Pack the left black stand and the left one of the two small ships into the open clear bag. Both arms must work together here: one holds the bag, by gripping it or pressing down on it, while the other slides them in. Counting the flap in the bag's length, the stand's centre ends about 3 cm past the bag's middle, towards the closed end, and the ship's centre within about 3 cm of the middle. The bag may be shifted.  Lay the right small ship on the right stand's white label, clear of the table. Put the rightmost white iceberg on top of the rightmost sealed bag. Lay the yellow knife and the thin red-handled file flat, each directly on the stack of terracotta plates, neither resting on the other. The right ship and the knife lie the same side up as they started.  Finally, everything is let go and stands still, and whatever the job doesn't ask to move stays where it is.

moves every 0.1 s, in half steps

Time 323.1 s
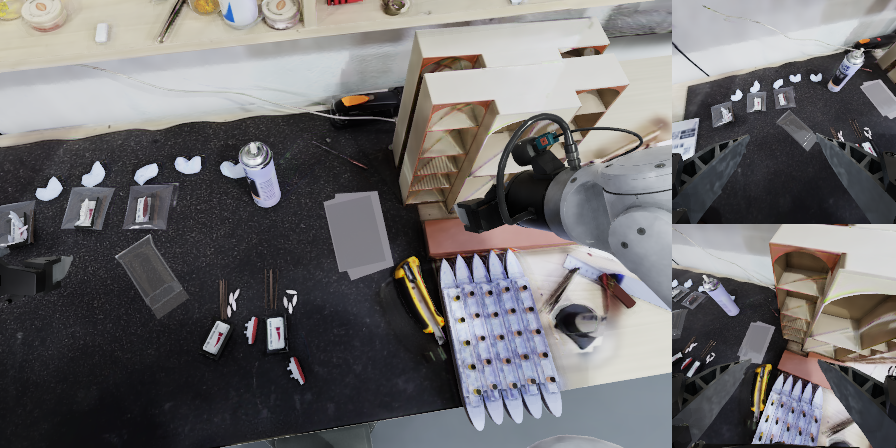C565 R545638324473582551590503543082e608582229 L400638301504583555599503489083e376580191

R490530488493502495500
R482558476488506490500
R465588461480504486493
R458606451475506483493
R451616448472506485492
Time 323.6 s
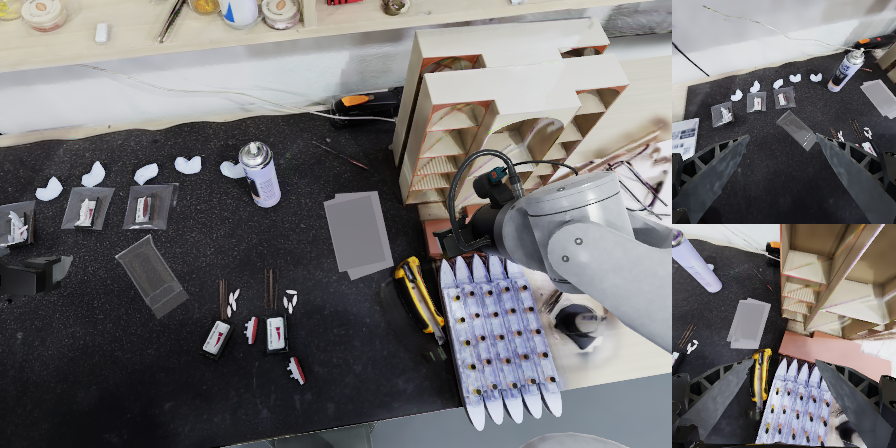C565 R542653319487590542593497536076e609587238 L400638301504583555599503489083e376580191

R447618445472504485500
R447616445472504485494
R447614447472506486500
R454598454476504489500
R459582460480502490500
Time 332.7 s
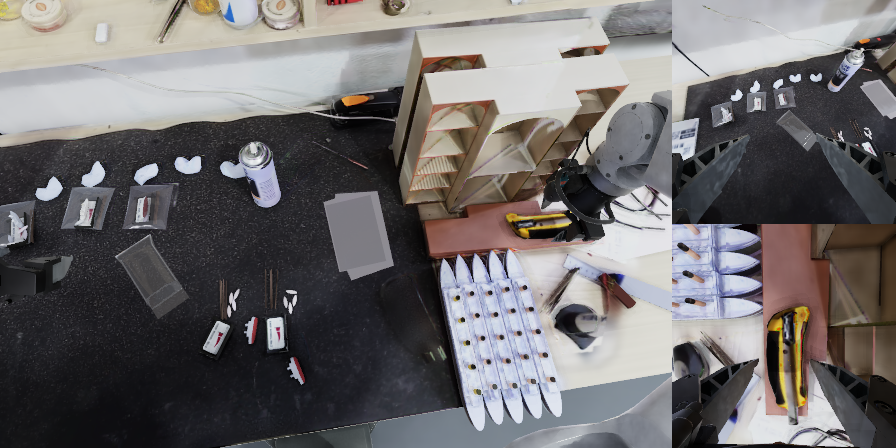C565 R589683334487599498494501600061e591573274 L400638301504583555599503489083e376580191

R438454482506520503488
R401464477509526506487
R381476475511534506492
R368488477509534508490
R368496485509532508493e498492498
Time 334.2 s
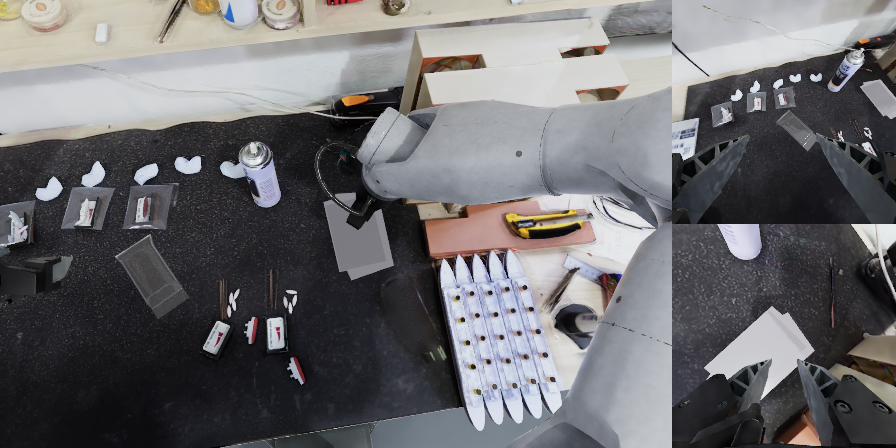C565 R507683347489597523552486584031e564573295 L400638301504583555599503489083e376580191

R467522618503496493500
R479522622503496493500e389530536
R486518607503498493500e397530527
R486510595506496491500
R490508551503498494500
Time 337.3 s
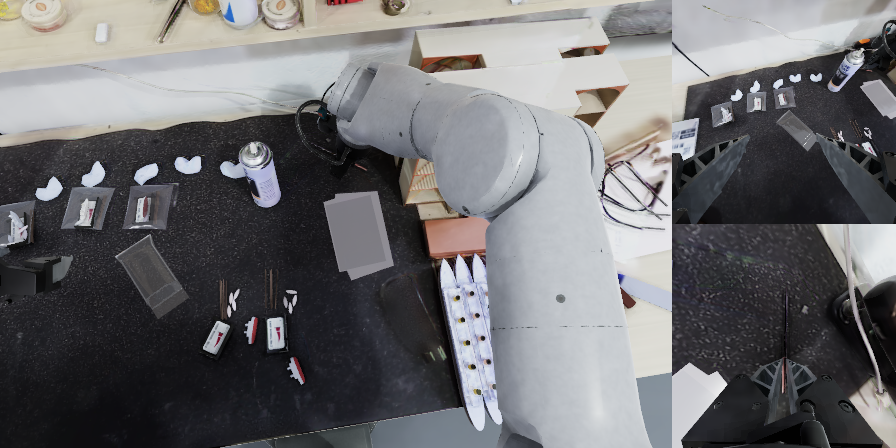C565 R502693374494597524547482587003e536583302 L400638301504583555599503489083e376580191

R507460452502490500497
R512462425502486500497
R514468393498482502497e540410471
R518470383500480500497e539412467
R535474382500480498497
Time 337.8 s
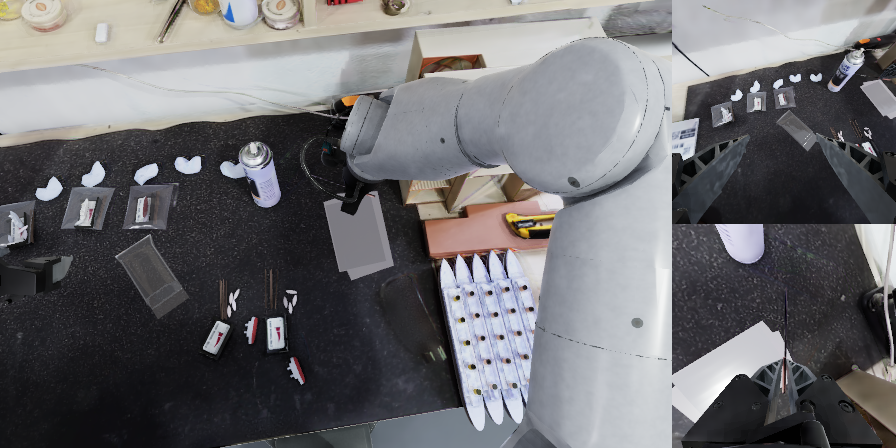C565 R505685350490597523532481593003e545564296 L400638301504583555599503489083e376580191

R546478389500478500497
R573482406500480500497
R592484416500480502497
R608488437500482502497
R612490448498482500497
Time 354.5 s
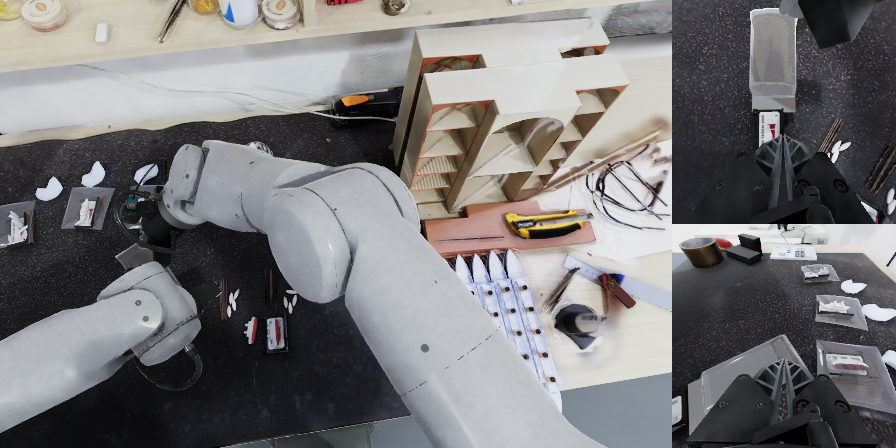C565 R407688325433574490485500599000e497594291 L433692295482596521577500563002e378619239

R503508494 L480506531e496476511
R503508494 L478504532e493470513
R503508494 L471500533
R503508494 L474500530
R503508494 L476500528
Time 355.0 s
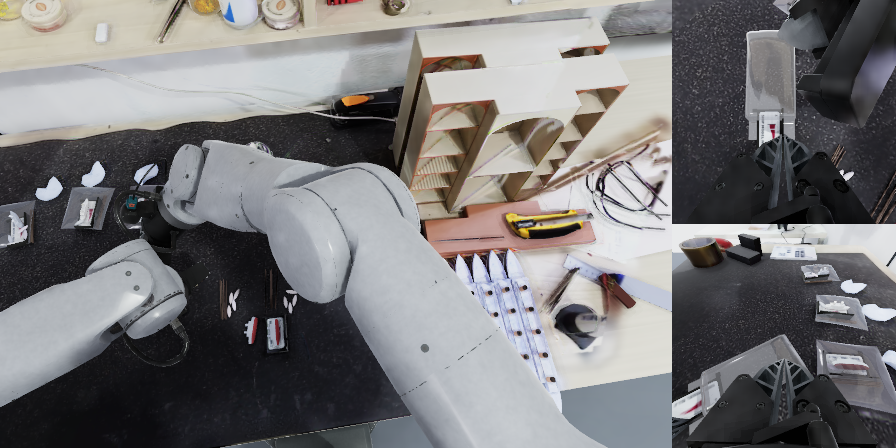C565 R407688325433574490485500599000e497594291 L427693302483596521578500563002e378615241

R503508494 L481498523
R503508494 L486498518e497480507
R503508494 L494498509500502500514e497480507
R503508494 L495498503502502500510
R503508494 L500500500500500500506
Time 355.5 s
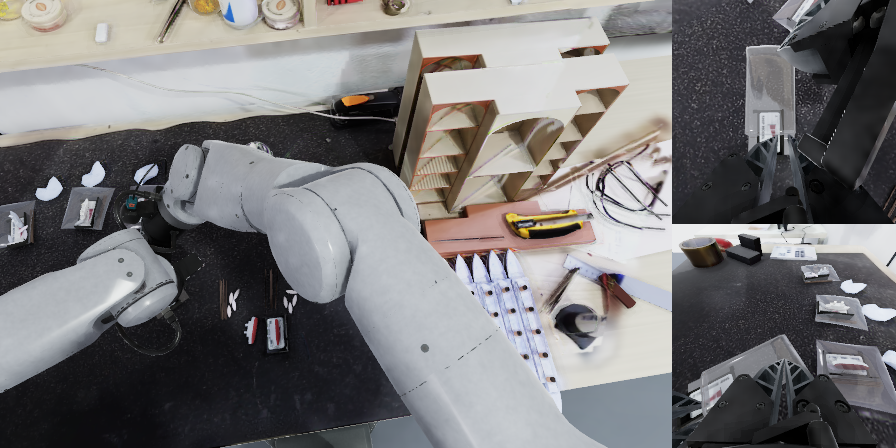C565 R407688325433574490485500599000e497594291 L425693306483596522578500563012e377613242

R503508494
R503508494
R503508494
R503508494
R503508494
R503508494
R503508494
R503508494
R503508494
R503508494
R503508494
R503508494 L509488494500504500500
R503508494 L517478487500508500500
R503508494 L541474477498522498509
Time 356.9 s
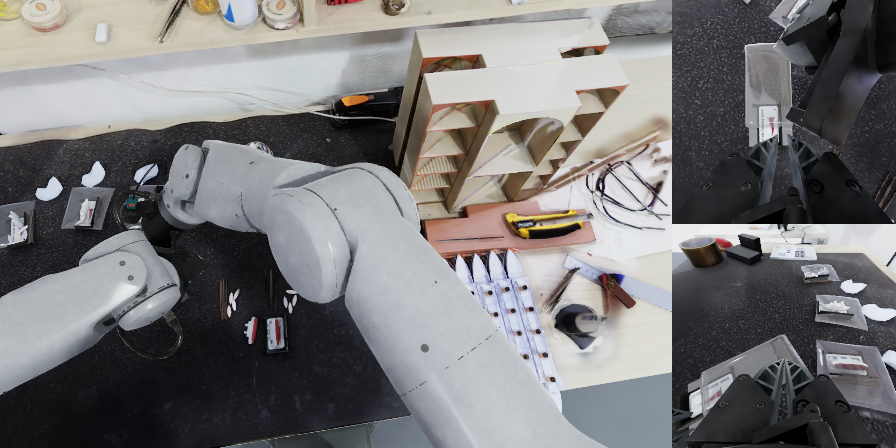C565 R407688325433574490485500599000e497594291 L428690303484596521581501559013e377612243

R503508494 L557476468496534497509
R503508494 L579484460494548497512e507484526
R503508494 L592490455492556498507e513484539
R503508494 L592490455492558498510
R503508494 L595492453493558497507
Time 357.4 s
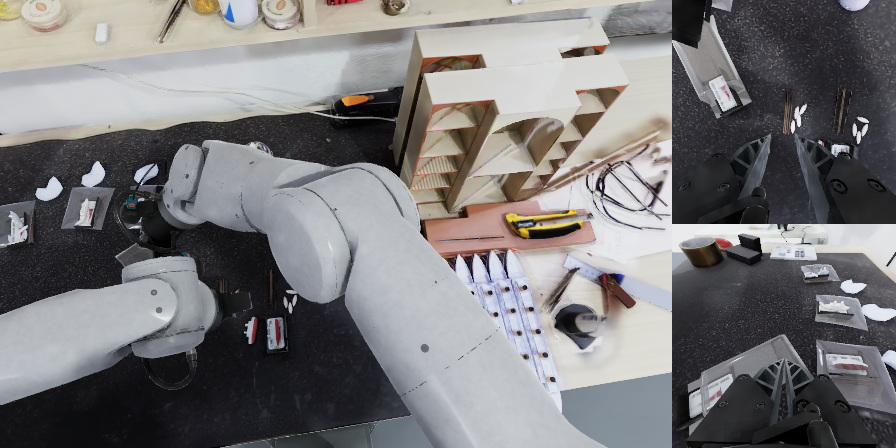C565 R407688325433574490485500599000e497594291 L449687293495598520598501517031e380610249

R503508494 L579496460494548497500
R503508494 L566496466494540497500e524484545
R503508494 L536498482496522499500e514480531
R503508494 L509496498500506502500
R503508494
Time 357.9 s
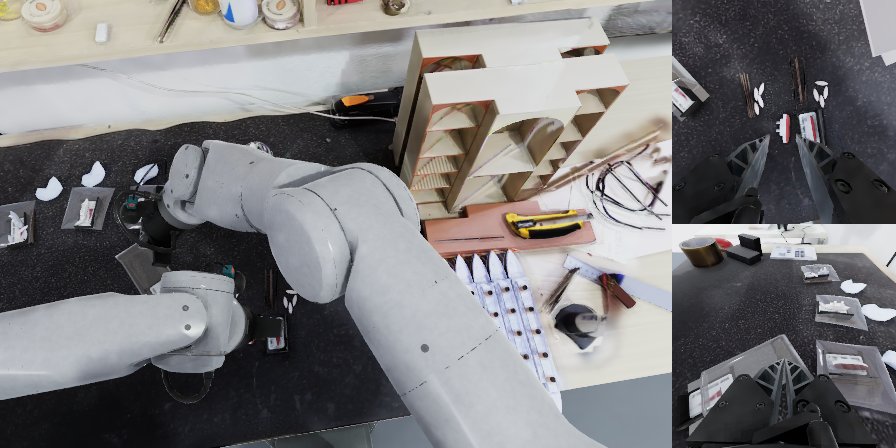C565 R407688325433574490485500599000e497594291 L459686287501599517600500495033e384609256

R503508494
R503508494
R503508494
R503508494
R503508494
R503508494 L500510502513504498493
R503508494 L500520502525506499493
R503508494 L498532489513504498500
R503508494 L500536490
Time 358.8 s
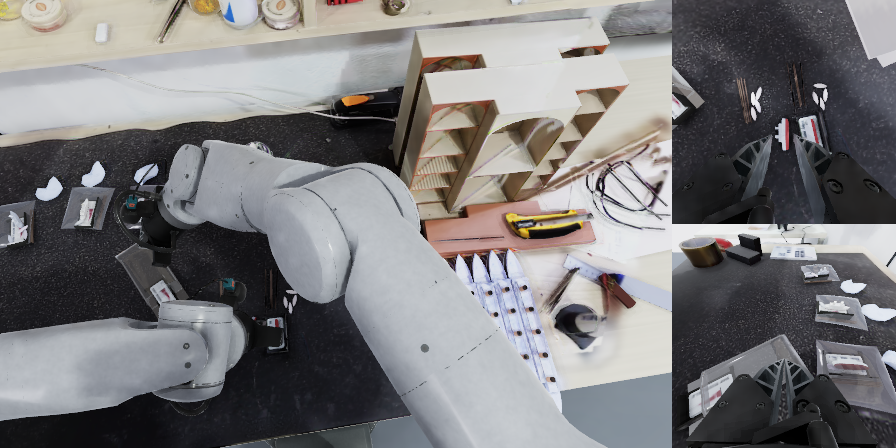C565 R407688325433574490485500599000e497594291 L460689288502596528600500492026e383611254

R503508494 L494530499e503494507
R503508494 L494524499e502490511
R503508494 L493512505
R503508494 L497508504
R503508494 L500506502
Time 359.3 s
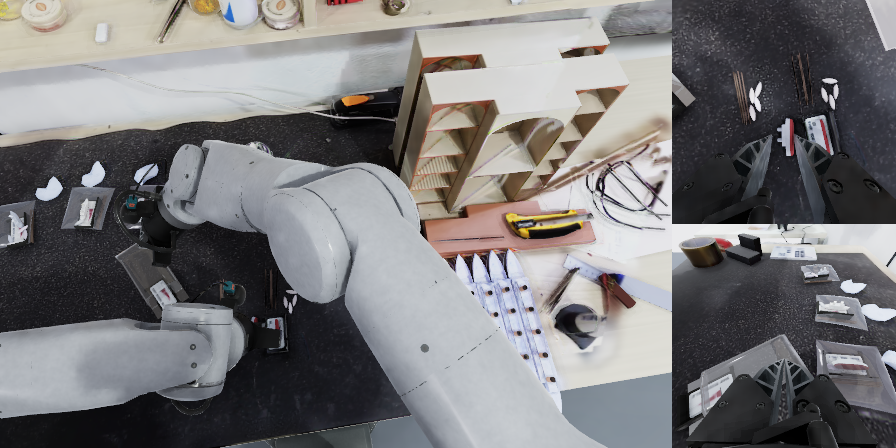C565 R407688325433574490485500599000e497594291 L458694288502596528600500492026e383610254

R503508494 L500506500
R503508494 L500504498500500500483
R503508494 L500502498500500500483
R503508494 L500502500500500500491e502490509
R503508494 L500502500500500500492e502490509
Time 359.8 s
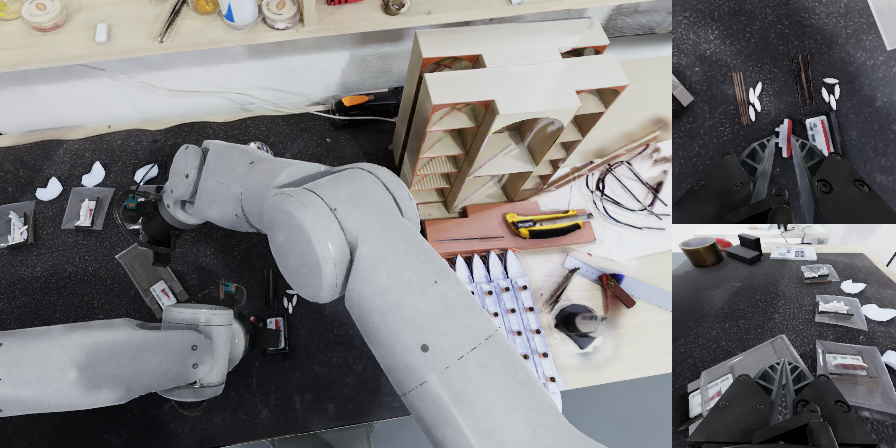C565 R407688325433574490485500599000e497594291 L458695288502596528600500492018e383609255

R503508494 L500500500500500500492
R503508494
R503508494
R503508494
R503508494
R503508494
R503508494 L496488499500498500490
R503506494 L494474501500494500490
R503508494 L475468505500480500490
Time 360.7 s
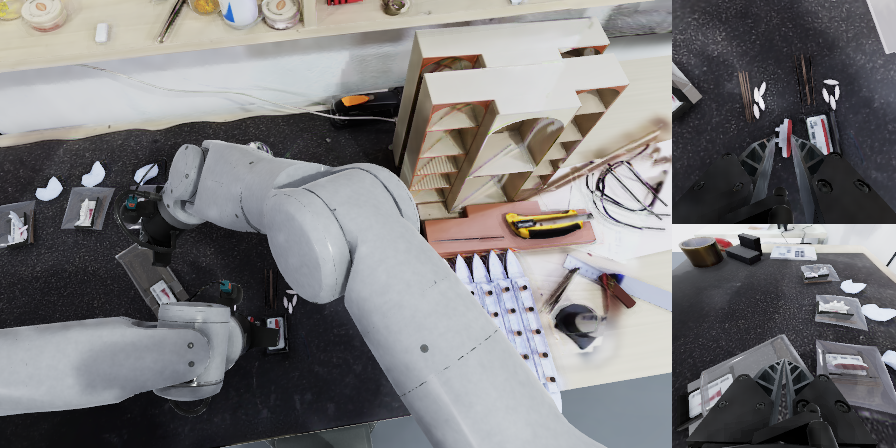C565 R407688325433574490485500599000e497594291 L457692288501596527600500497018e382608254

R503508494 L460470509502468500490
R503506494 L439480511502452500490
R503508494 L427490510500442500490e478480467
R503508494 L421500509500440500490e479480470
R503508494 L420504513502440502490
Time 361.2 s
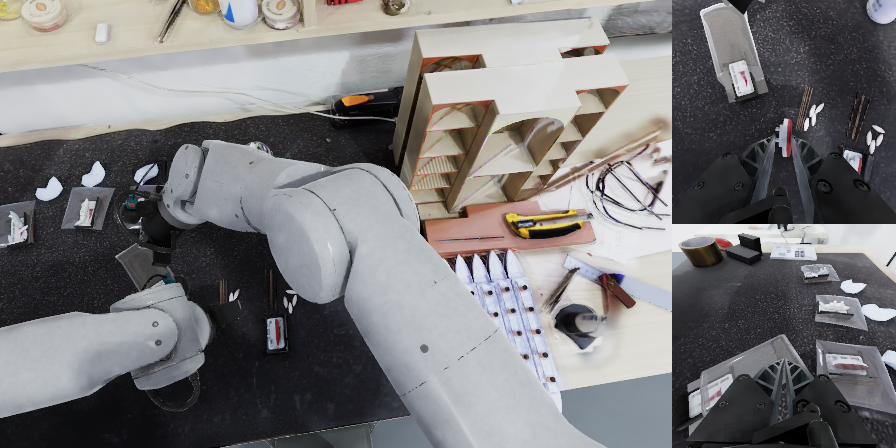C565 R407688325433574490485500599000e497594291 L441689290489596525590499543018e377604247

R503508494 L433510510500450502490
R503508494 L446512506500460500490
R503506494 L469506502500478500490
R503506494 L490502500500494502490
R503508494
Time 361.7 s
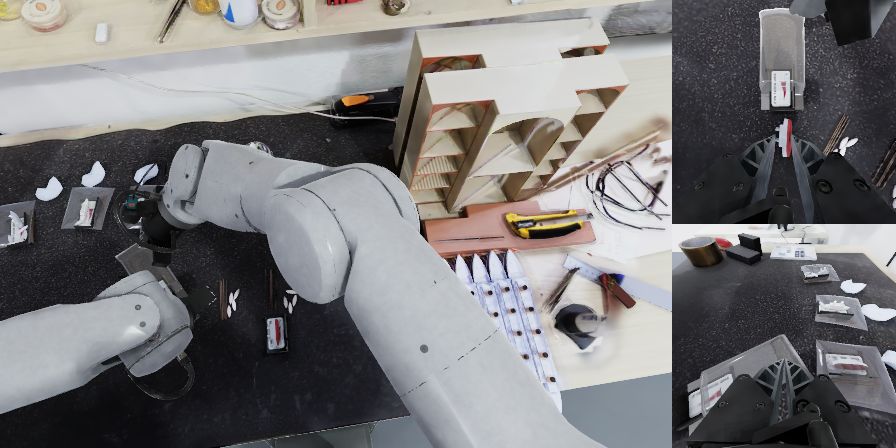C565 R407688325433574490485500599000e497594291 L432691291482596521578500563018e376604244

R503508494
R503508494
R503508494
R503508494
R503506494
R503508494 L499508506500494500490
R503508494 L496514511500488500490
R503506494 L491514517500490498490
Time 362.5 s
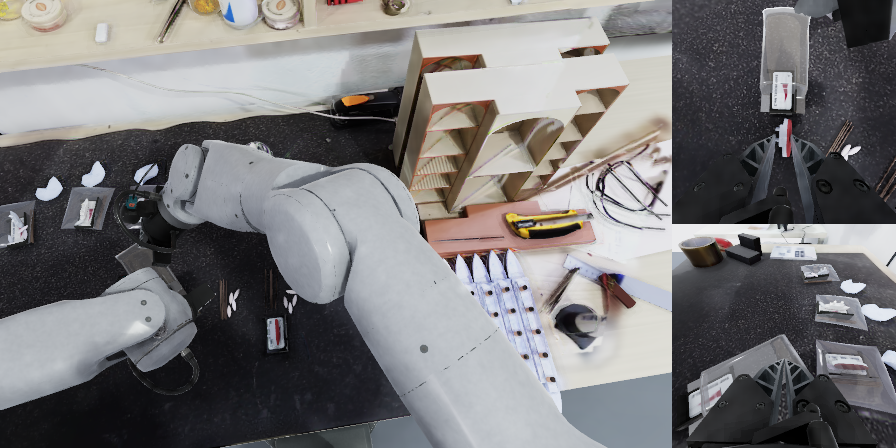C565 R407688325433574490485500599000e497594291 L431693293481596521574500567018e377604245

R503508494 L486510522500494498490
R503508494 L478504528e501484506
R503506494 L474500532e501480506
R503508494 L470496537
R503508494 L471498535
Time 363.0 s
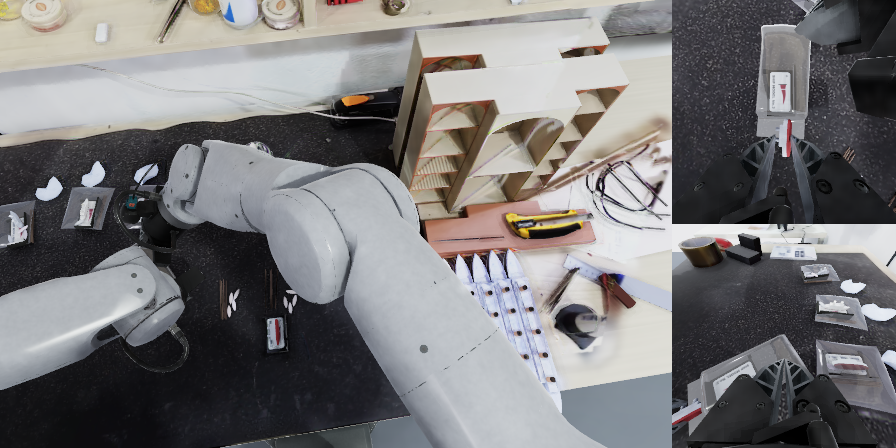C565 R407688325433574490485500599000e497594291 L426694300481596520573500568018e377602246

R503506494 L474498532
R503506494 L476498530
R503508494 L484498517500498500514
R503508494 L488498512502498502508
R503506494 L495498505
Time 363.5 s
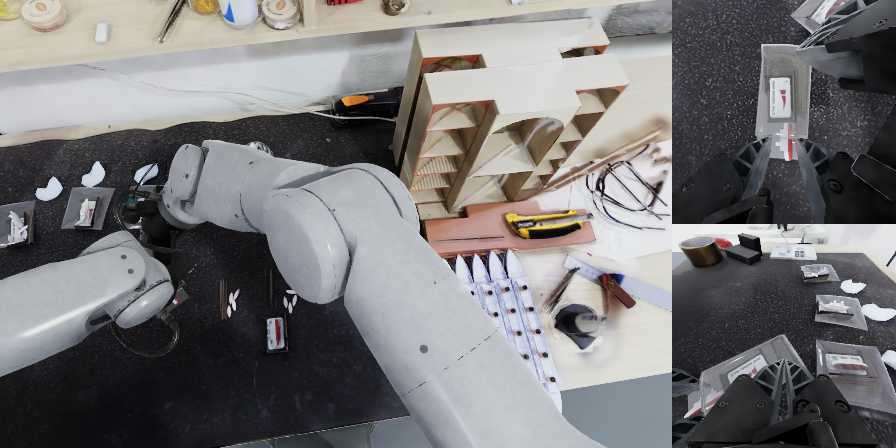C565 R407688325433574490485500599000e497594291 L422694304481596520573500568026e376602246

R503506494
R503508494 L510498492498504498500
R503508494 L518498481495508495500
R503508494 L524500472493510493500
R503508494 L522500472493510493500
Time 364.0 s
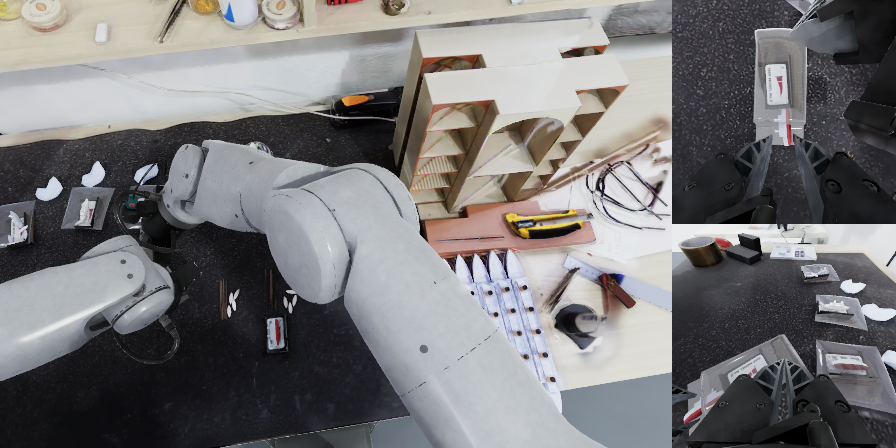C565 R407688325433574490485500599000e497594291 L425694300485597517577500564025e376601245

R503506494 L512500482495506495500e498488500
R503508494 L503500494e501490504
R503508494
R503506494
R503506494
R503508494
R503508494
R503508493
R503508493 L506500499
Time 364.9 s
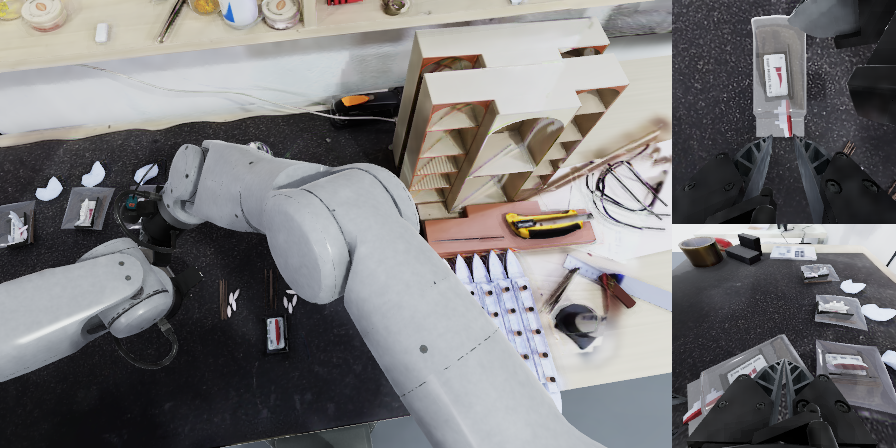C565 R407688325433574490485499599000e497594291 L426694299487598516578500563025e376600245

R503508494 L511502498
R503506494 L507502497500500500481
R503508493 L503502496500500500481
R503508493 L493502503502500502492
R503508494 L486502511503500505500
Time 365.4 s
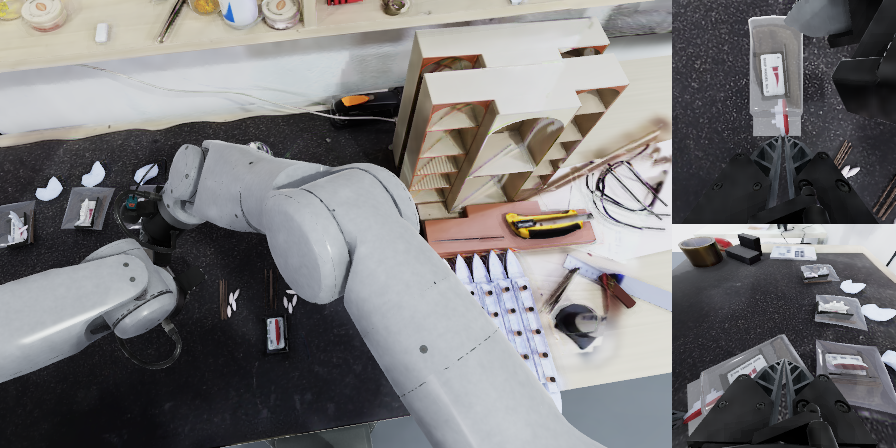C565 R407688325433574490485499599000e497594291 L427694300486598517578500563003e376600246

R503508494 L478502518509500508500
R503508493 L473500521514500513500
R503508494 L476500520516500513500
R503506494 L482502519514500513500
R503506493 L492502509507500507500e504494509
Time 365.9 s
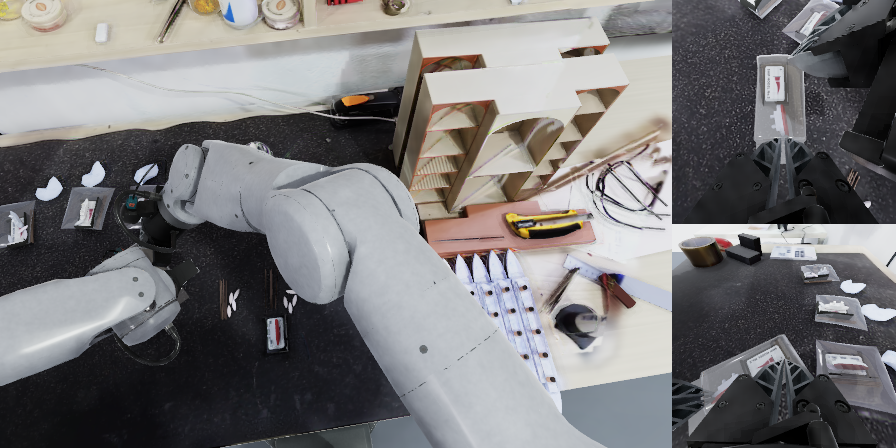C565 R407688325433574490485499599000e497594291 L421694305476593529577500563003e377601247

R503508493
R503508494
R503508494
R503508494
R503508494
R503508494
R503508494
R501498504502500500500
R499488514505500505500
R509472526511502508514 L506494491
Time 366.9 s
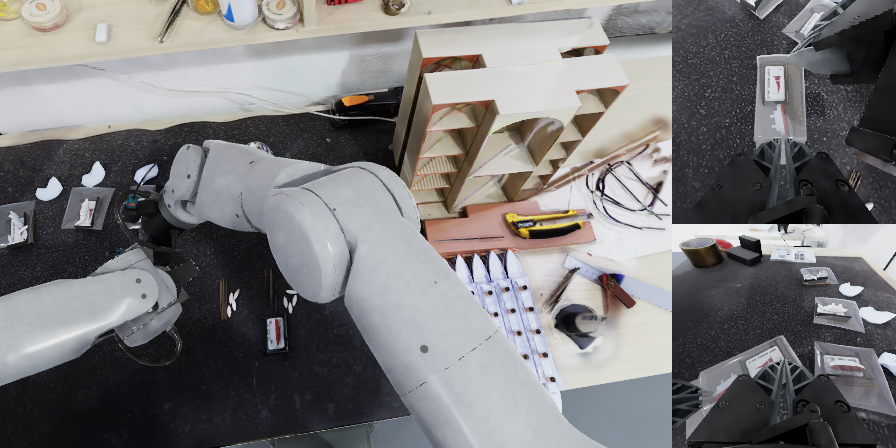C565 R407687326432572492484497599002e498592291 L421694305476593529577500563003e377600247

R519458538513504509508 L511486486
R552458536511510504510 L511470486
R579462532512514500505 L510456488
R604470518507518495513e568412517 L496448511502504498500
R618474512505520493510e573418514 L482446531500506498500
